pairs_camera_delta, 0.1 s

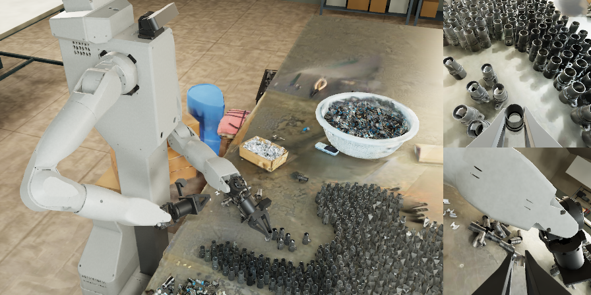R -56 189 1791, 77 -29 57, 58 -8 -81, 14. L 172 313 1745, 58 79 -20, -72 38 -58, 19. Camera 1310, 0 -83 -56

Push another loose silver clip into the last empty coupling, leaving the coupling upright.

R: grip=-4 | L: position x=-10 y=-3 z=+21 rotation rx=+1.4 ry=+6.7 rz=+5.1 grip=-3
